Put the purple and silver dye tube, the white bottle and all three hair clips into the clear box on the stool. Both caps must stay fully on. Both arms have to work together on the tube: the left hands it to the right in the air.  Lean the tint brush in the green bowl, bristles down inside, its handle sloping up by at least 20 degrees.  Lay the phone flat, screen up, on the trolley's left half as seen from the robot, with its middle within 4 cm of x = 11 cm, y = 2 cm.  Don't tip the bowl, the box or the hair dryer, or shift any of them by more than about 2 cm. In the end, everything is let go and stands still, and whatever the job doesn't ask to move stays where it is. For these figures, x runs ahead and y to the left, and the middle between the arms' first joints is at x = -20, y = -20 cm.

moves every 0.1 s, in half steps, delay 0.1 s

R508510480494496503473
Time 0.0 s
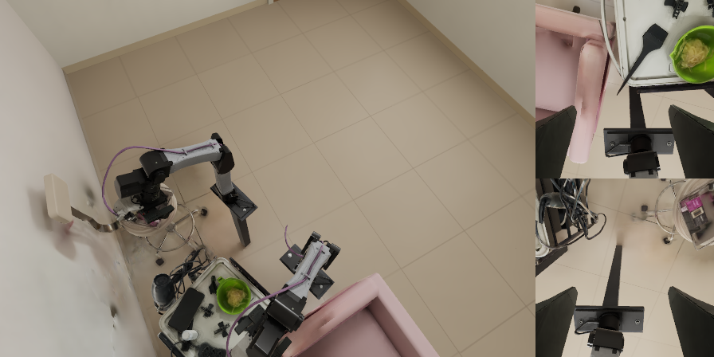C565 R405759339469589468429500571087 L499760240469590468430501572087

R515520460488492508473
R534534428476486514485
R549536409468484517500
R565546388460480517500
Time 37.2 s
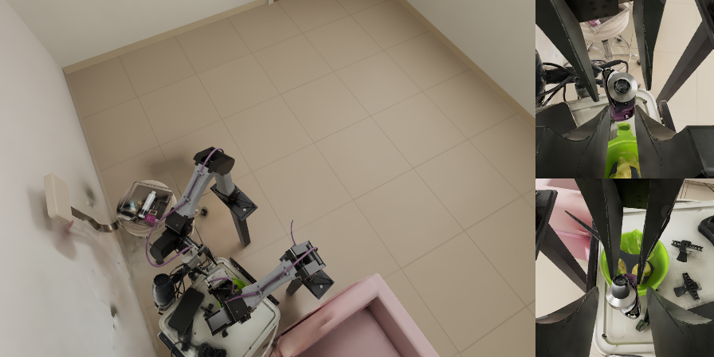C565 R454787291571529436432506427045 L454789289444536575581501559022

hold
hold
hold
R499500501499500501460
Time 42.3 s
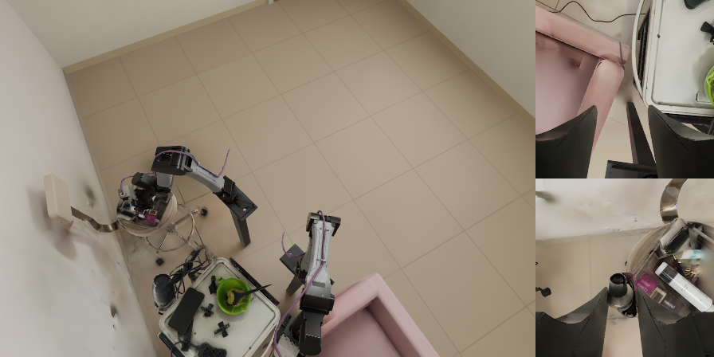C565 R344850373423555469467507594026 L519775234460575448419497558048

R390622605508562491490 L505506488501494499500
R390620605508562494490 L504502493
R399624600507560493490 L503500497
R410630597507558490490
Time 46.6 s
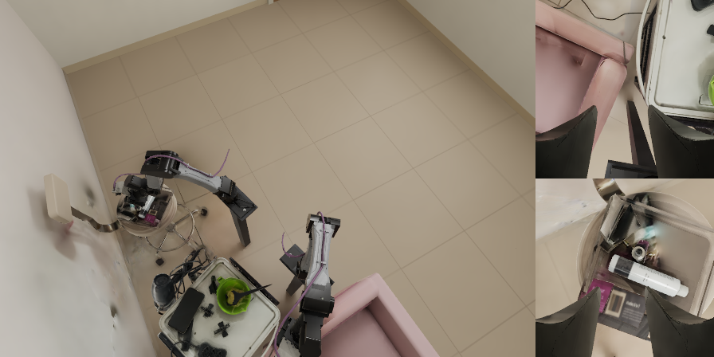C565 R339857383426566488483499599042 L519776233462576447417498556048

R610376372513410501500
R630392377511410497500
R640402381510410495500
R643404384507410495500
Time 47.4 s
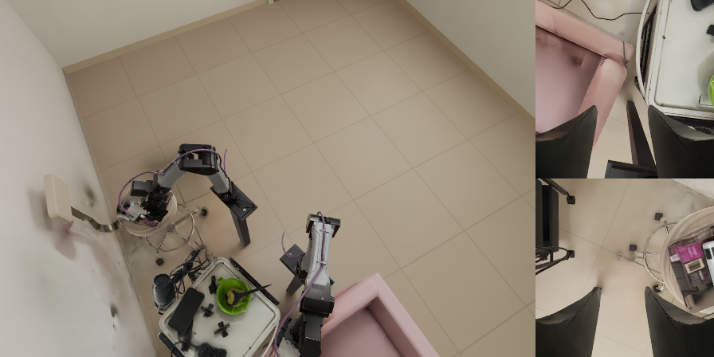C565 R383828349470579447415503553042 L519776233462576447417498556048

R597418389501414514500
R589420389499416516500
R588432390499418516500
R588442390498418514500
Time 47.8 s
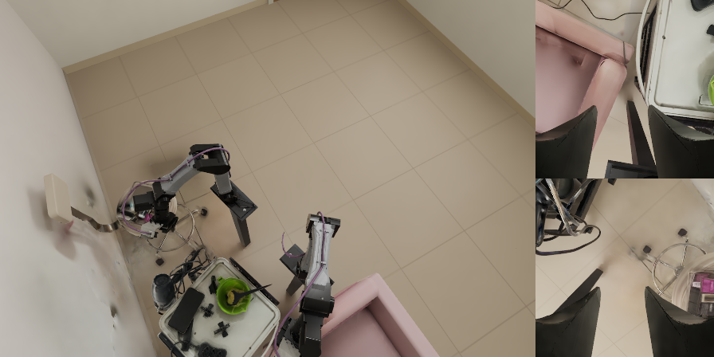C565 R400819333495581442401503513042 L519776233462576447417498556048

R589454392498420514500
R588462393498420511500
R591474393500420508500
R588484393502420507500
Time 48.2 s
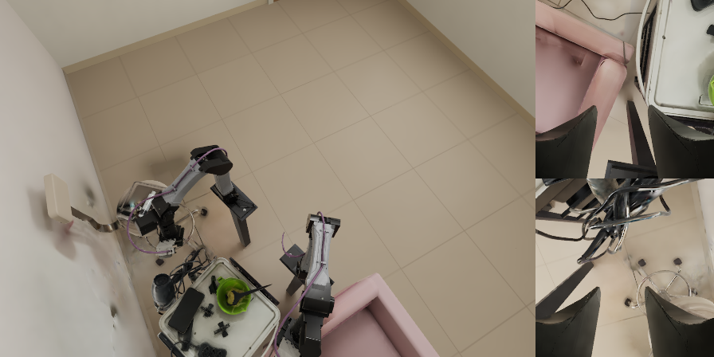C565 R414813316516583447404500471042 L519776233462576447417498556048

R587484385502420507500
R584482379500422508500
R578480365500424508500
R572478357500426508500
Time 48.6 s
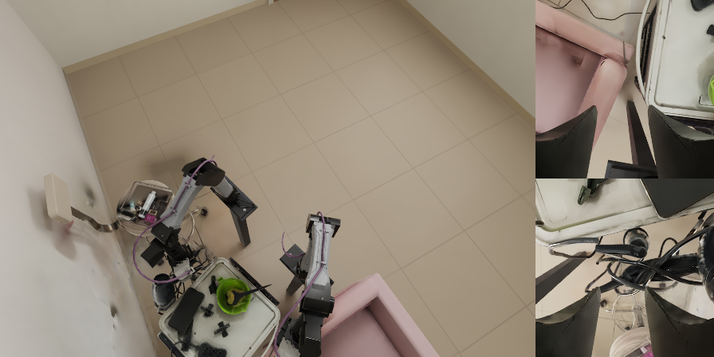C565 R428812295535585461424502435042 L519776233462576447417498556048

R556478348498434509500
R543480344496442510500
R536496367495454509500
R538516391493462507500
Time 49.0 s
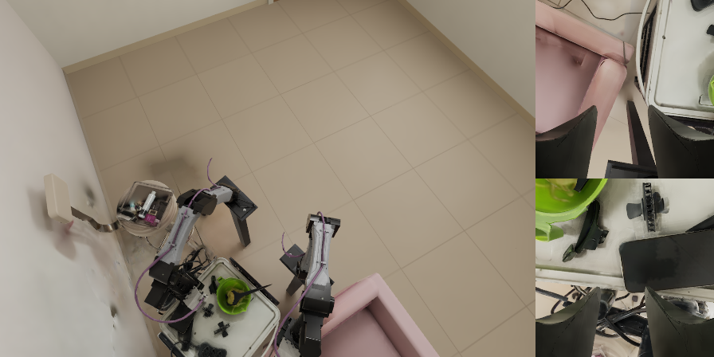C565 R435810269543587474447501415042 L519776233462576447417498556048

R537530439496474504500
R534536469497484503500
R525520491499490501500
R520510499500492500500
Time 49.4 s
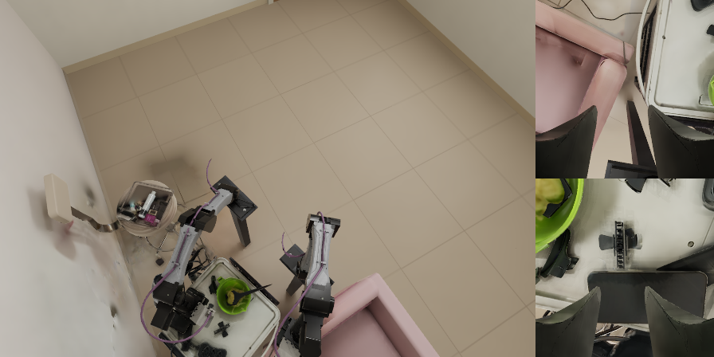C565 R437815261542587476454498411042 L519776233462576447417498556048

R520510508501492499500
R520508508501492499500
R522508509504492498500
R520504508501494499500
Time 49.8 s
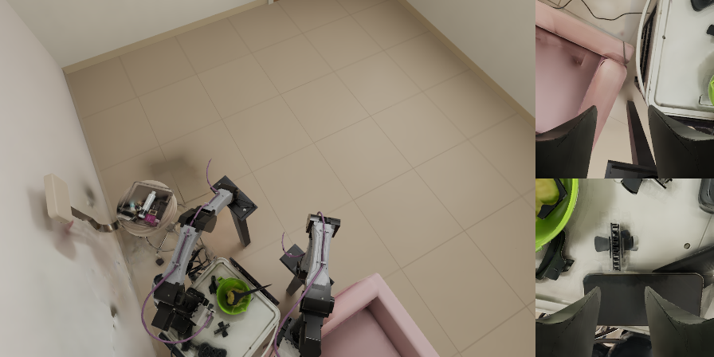C565 R438816261542587476455498411042 L519776233462576447417498556048

R519502506501494499500
R514500505
R507490498
R503490500
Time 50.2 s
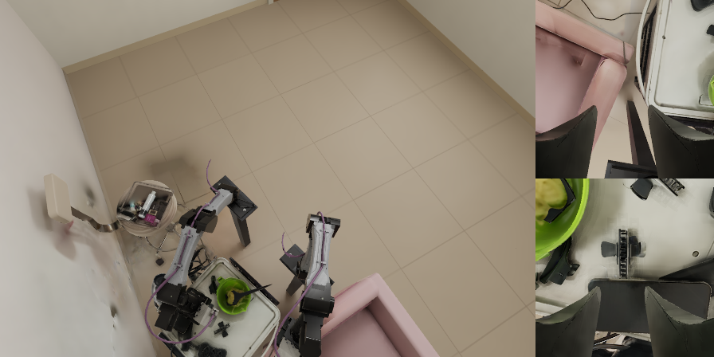C565 R440818262543588479457500410042 L519776233462576447417498556048

R501490501
R503490500
R501492501
R501490499
R501490499
R501490499
R500490497
R501490499
R500494500
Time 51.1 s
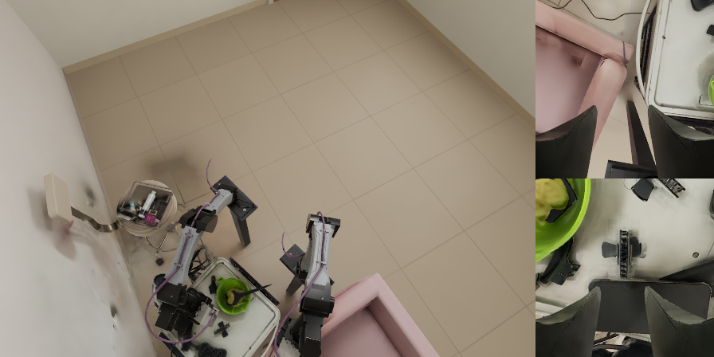C565 R440817262544587479457499410042 L519776233462576447417498556048

hold
hold
hold
hold
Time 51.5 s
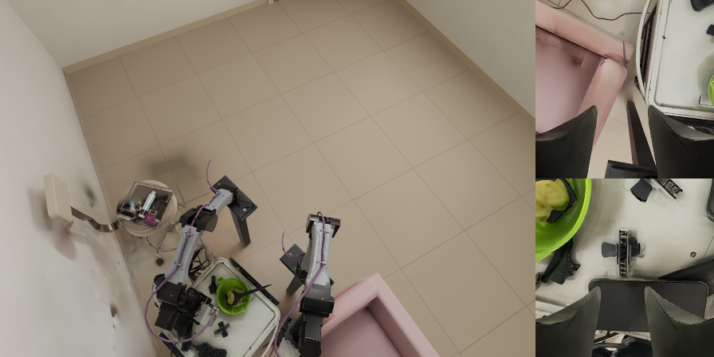C565 R440816262544587478457499410042 L519776233462576447417498556048

hold
R503512500501502501488
R507522498501502501488
R512536492500502500493
R517544491
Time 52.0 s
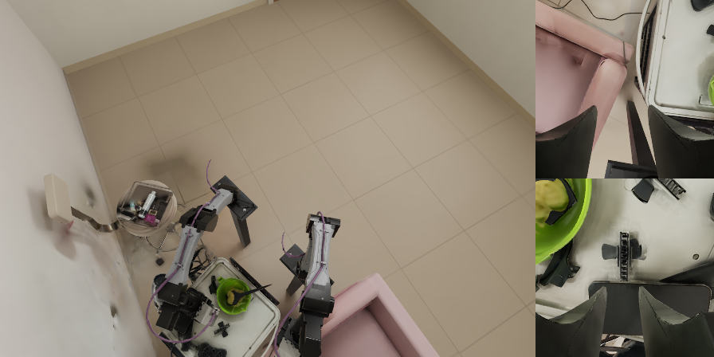C565 R441820261544587478457498410030 L519776233462576447417498556048

R517546494
R517544494
R513538495
R510536495
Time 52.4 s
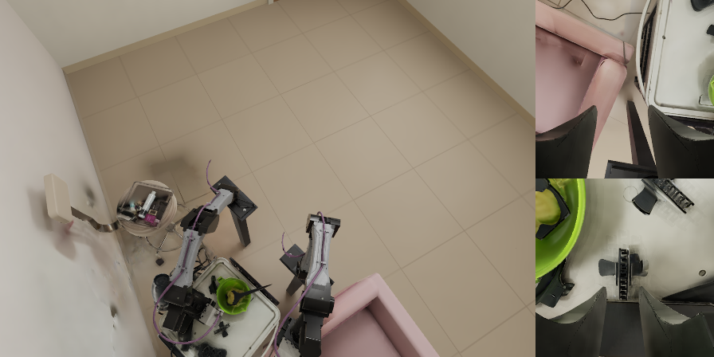C565 R444825260544587477458497410030 L519776233462576447417498556048

R507534498
R504532498
R503528500
R501526499
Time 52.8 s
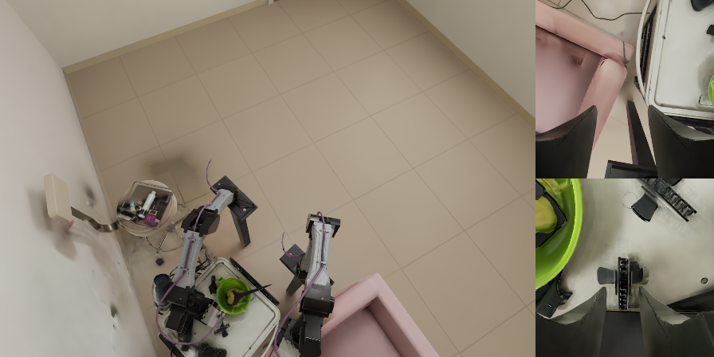C565 R445827259544587476457497410030 L519776233462576447417498556048

R501526501506502500500
R501526501
R500526500
R500526500
R499524501
R499524501
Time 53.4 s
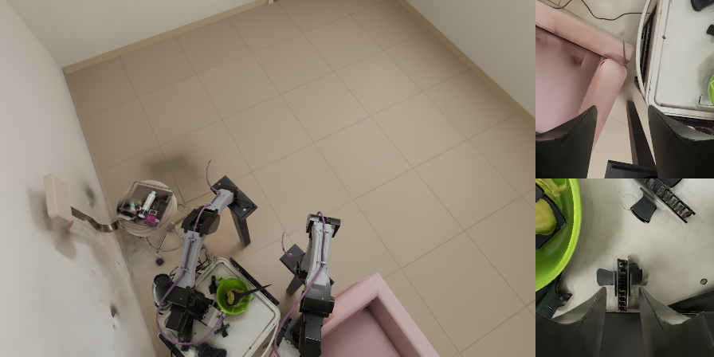C565 R445827259544587476457497410030 L519776233462576447417498556048

R499520501
R499512499
hold
R497498497
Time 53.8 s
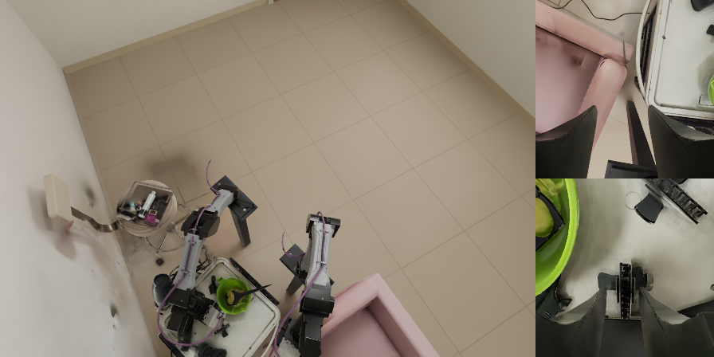C565 R445830260544587479456500410030 L519776233462576447417498556048

R497496497
R499496499
R499496499
R500496497
hold
R499496499
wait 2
R500496497499500501470
R500496497499500501470
R499498499499500501485
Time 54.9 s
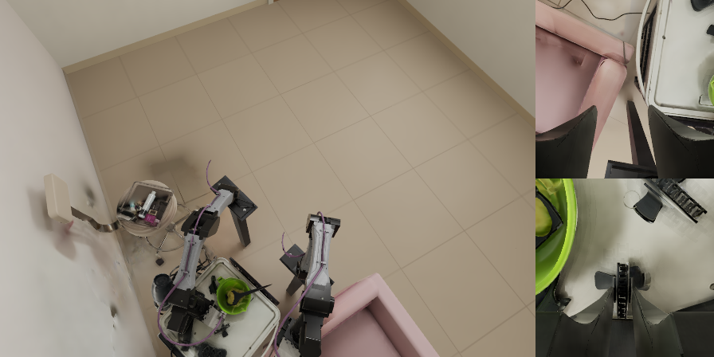C565 R445830260543587478456499410016 L519776233462576447417498556048

R500498500500500500484
R500498500500500500484
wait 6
R495482493496500502490
R492468488492500503490
R489446485490500502490
R490428488489500503490
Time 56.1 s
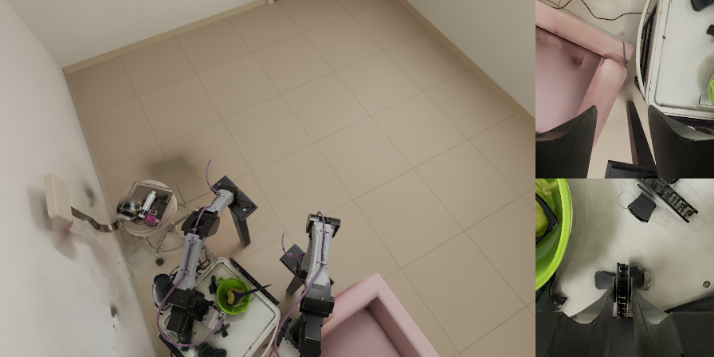C565 R444828258542588477456497410016 L519776233462576447417498556048

R485408525494504500490
R483398569501508499490
R475402630506522497490
R465422677511534494490
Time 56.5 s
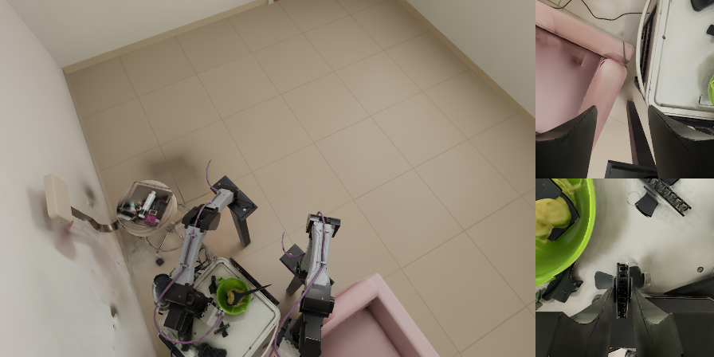C565 R444816266542588477454499411017 L519776233462576447417498556048

R443446676507552495490
R427460644497562500490
R419474632494572500490
R415484634499576499490
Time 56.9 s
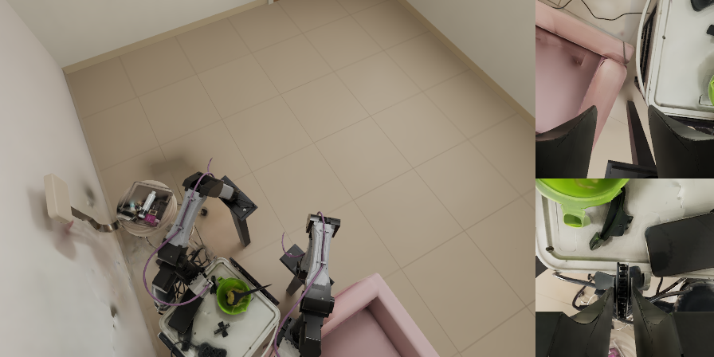C565 R433807291533587464430497428017 L519776233462576447417498556048

R412492634501580496490
R412498628503580494490
R411506622501580493490
R413510618501578493490
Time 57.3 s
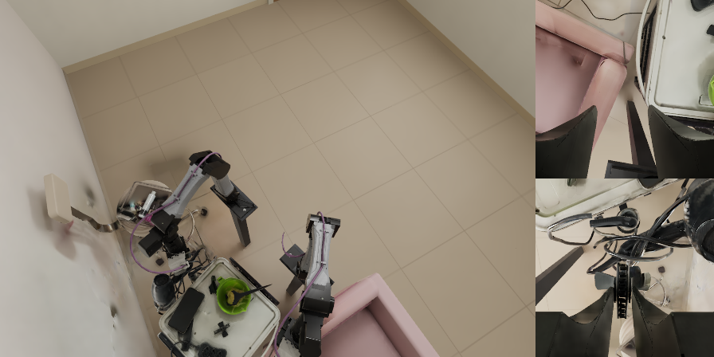C565 R416805311515586452407496464017 L519776233462576447417498556048

R414518619501576493490
R416524618500576494490
R416536621500574494490
R416546624501574493490
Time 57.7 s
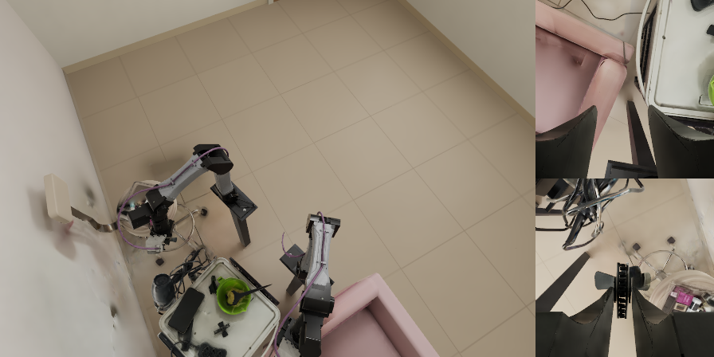C565 R399807329494586449400496505017 L519776233462576447417498556048

R416560624500570492490
R419574624500568489490
R426594622499566486490
R431604619501564484490
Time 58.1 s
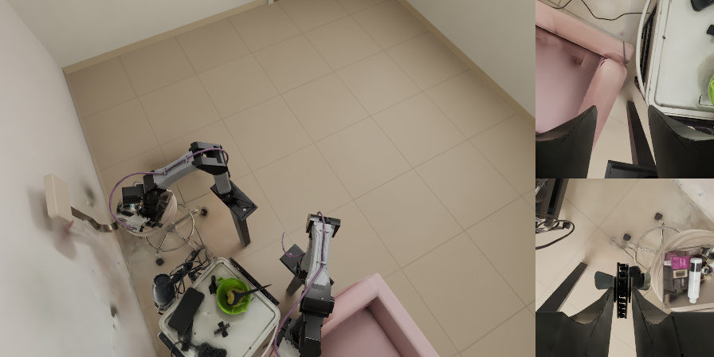C565 R380815348473584453410495543017 L519776233462576447417498556048

R437608616499560486490
R439614613499558486490
R444616611498556485490
R445616610498556485490
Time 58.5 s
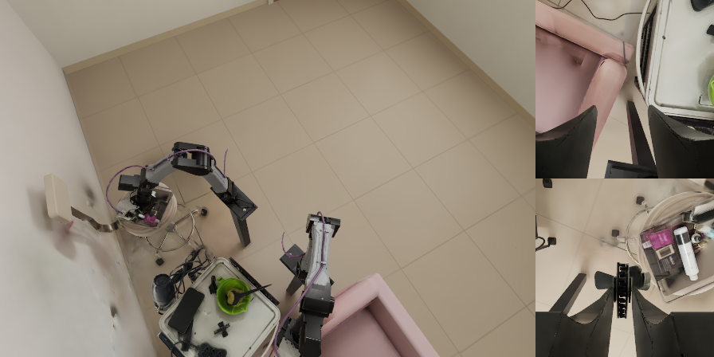C565 R365832366462585463427497568017 L519776233462576447417498556048

R435608609497556489490
R421596609498558496490
R418594609498558496490
R422596611497558494490
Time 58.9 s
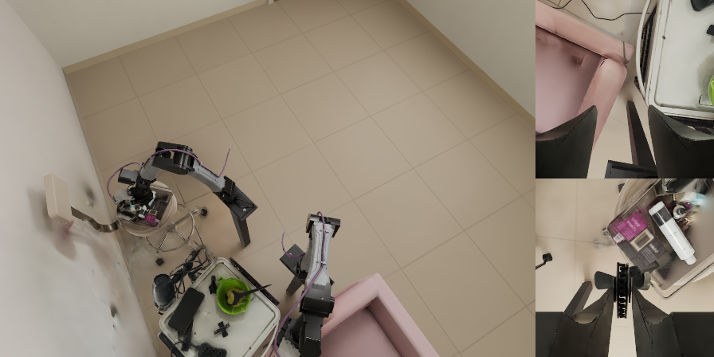C565 R352849382455585474449500586017 L519776233462576447417498556048

R422600613497560494490
R424600615497560494490
R424600615498560496490
R424600615497560497490
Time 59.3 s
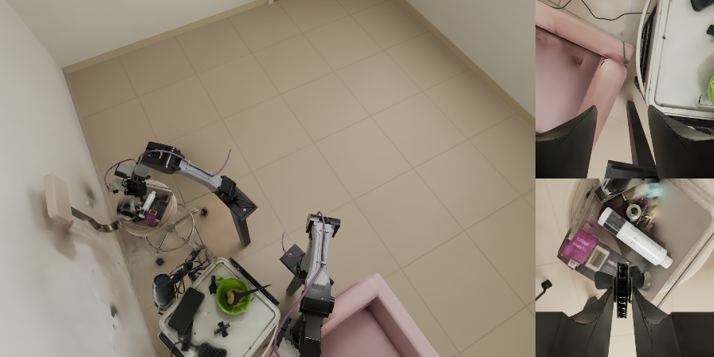C565 R337866399451586486476501597017 L519776233462576447417498556048

R431606608497558497490
R440610600498554496490
R472618569498540493490
R495624544498528493490
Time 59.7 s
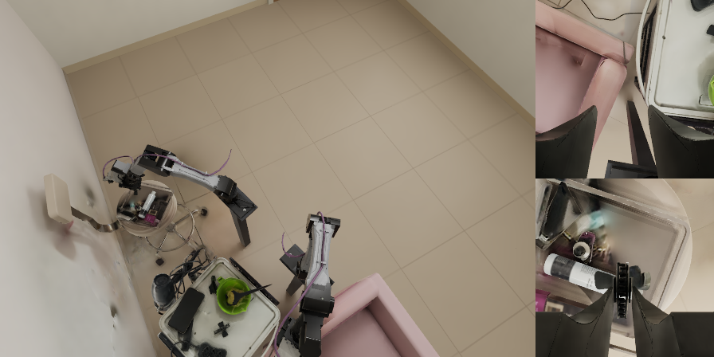C565 R323882413448585499500501600017 L519776233462576447417498556048

R511610524498516493490
R515596516498510496490
R509572517501508499490
R505556518501506501490
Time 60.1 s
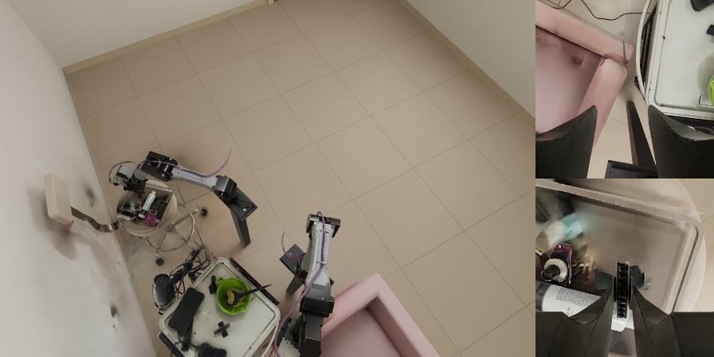C565 R324898413450587500505503600017 L519776233462576447417498556048

R505536518
R508524515
R508514515
R506512517
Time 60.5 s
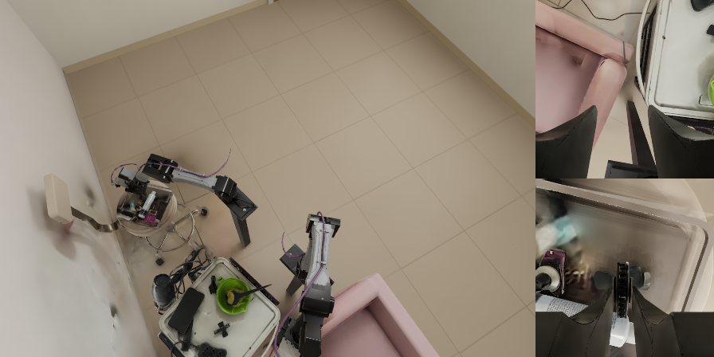C565 R323901414449586500505503600017 L519776233462576447417498556048

R509514517
R511514515
R512516514
R512512511
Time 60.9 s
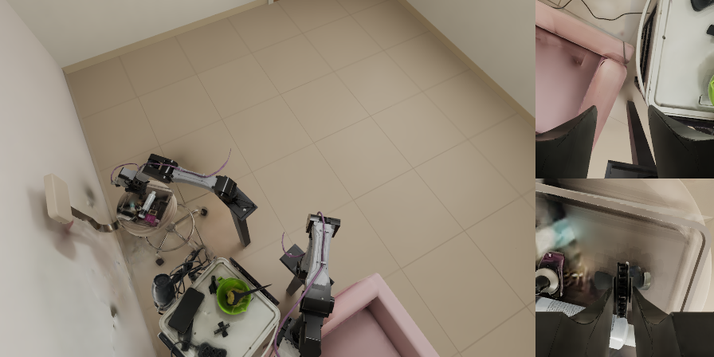C565 R323902415449586501506503600017 L519776233462576447417498556048

R506506508
hold
hold
hold
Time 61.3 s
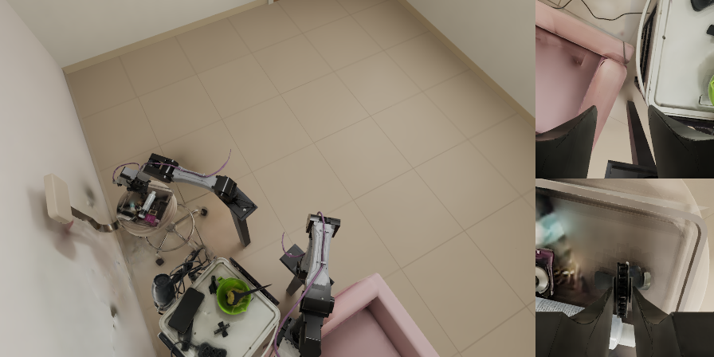C565 R324903416450587502507502600017 L519776233462576447417498556048

hold
R499498499500500500516
R499498499500500500516
R499498499500500500514
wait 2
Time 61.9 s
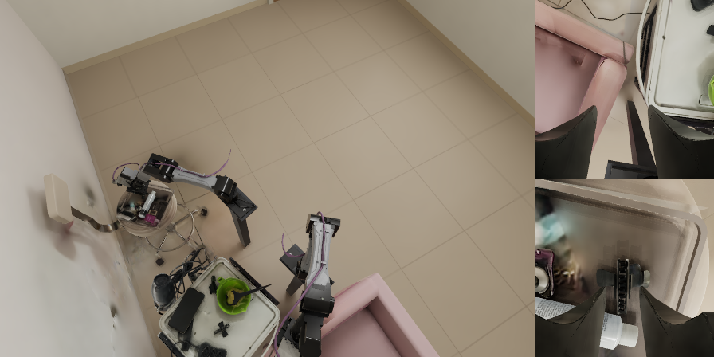C565 R324903416450587502507502600032 L519776233462576447417498556048

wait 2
R485464502502500504500
R471430508503500508500
R471386508502500510500
R471340508503500511500
R506320476500496506500
R546326444500492497500
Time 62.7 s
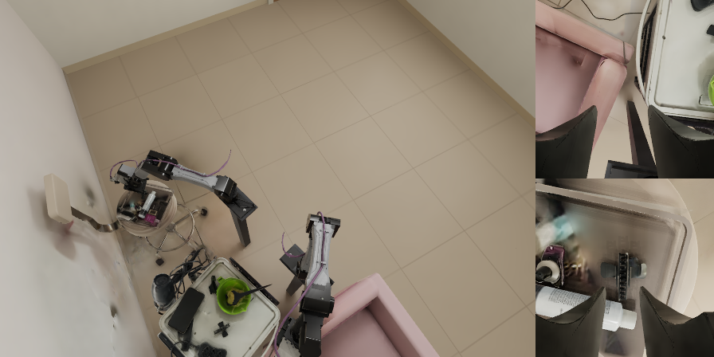C565 R324888416449586502508502600032 L519776233462576447417498556048

R579354412497492494500
R587378385497490494500
R581386374496490499500
R572382378497494506500
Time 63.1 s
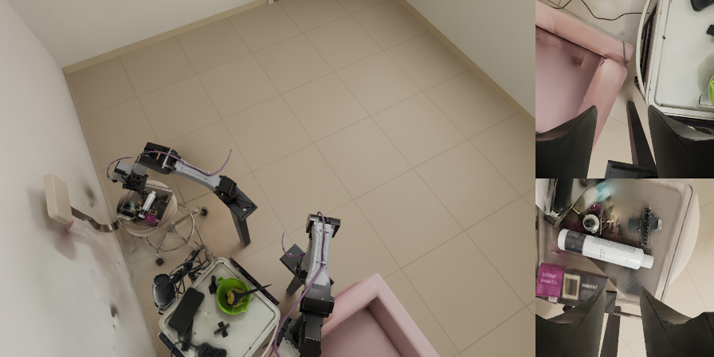C565 R339868401454589498503503600032 L519776233462576447417498556048

R569374387496498510500
R573374388495500509500
R589384386494502503500
R604396384494502497500
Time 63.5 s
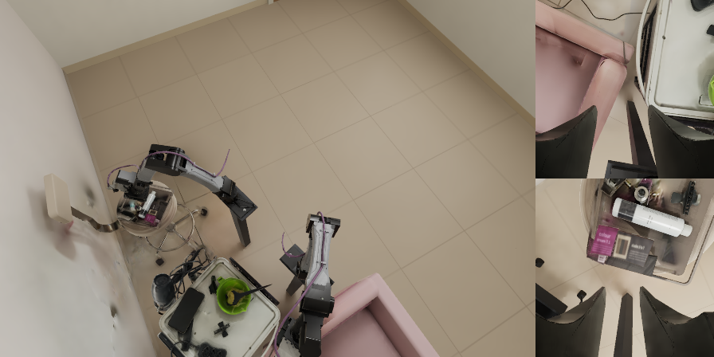C565 R350849383450587495500506600032 L519776233462576447417498556048

R623410388494504492500
R630416391494506489500
R622416395494506492500
R612412394496504496500
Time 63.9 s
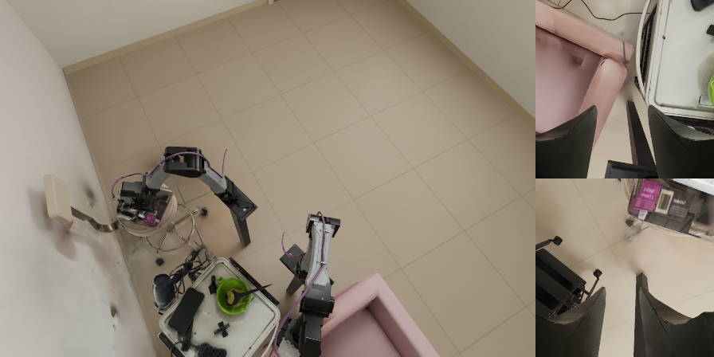C565 R370835363457590492499508600032 L519776233462576447417498556048

R608416392496502499500
R609422391496500499500
R612436391496496499500
R613444389497494497500
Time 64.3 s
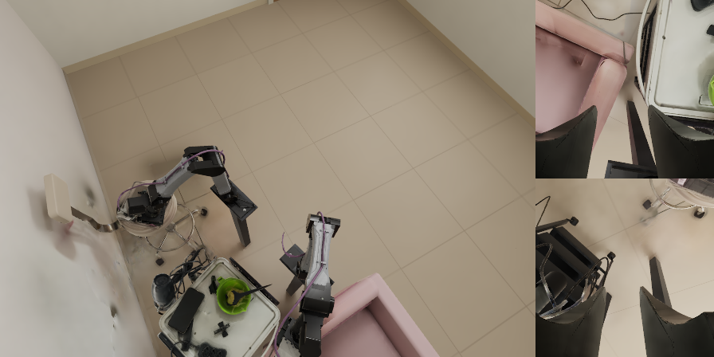C565 R388821343459591488494510599032 L519776233462576447417498556048

R613454387496492499500
R607456384494490500500
R601458378492488503500
R601462376492484503500
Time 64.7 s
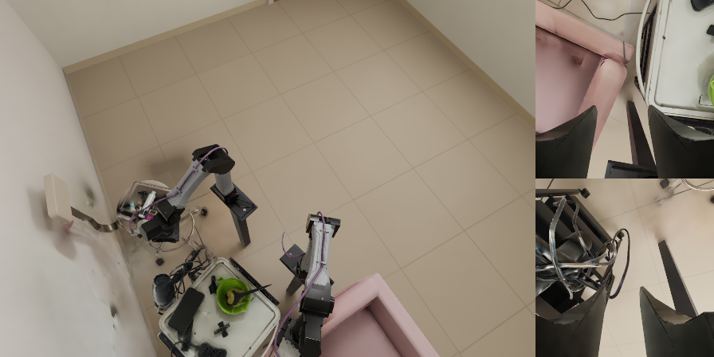C565 R408816323465592484482510598032 L519776233462576447417498556048

R603470374493484502500
R603482374496484499500
R601492376499486499500
R600490374499488499500
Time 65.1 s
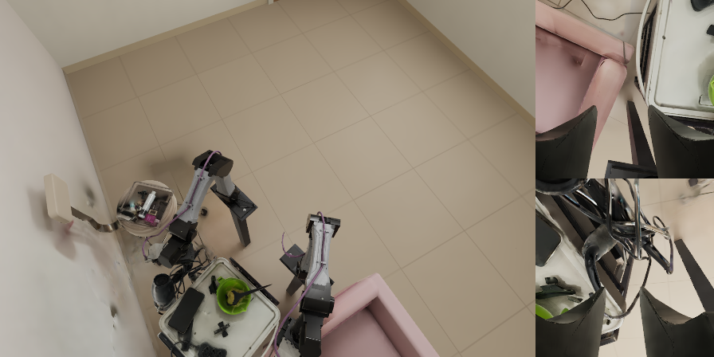C565 R426812300468592476468514594032 L519776233462576447417498556048

R595486370499490499500
R594486369496492499500
R591486366496494499500
R590486368499494499500
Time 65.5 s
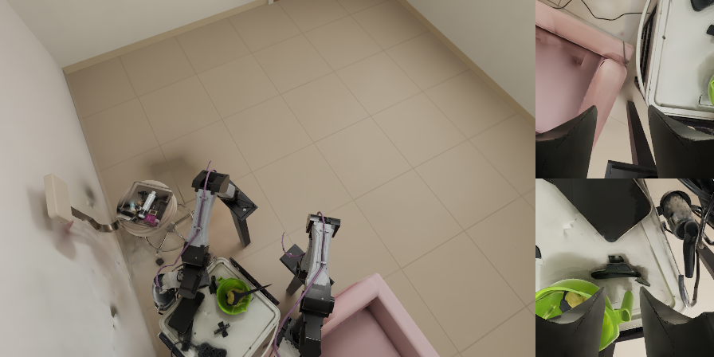C565 R442811276473592472460515590032 L519776233462576447417498556048

R587486365499496499500
R587488365497496500500
R570506383497496500500
R554524400
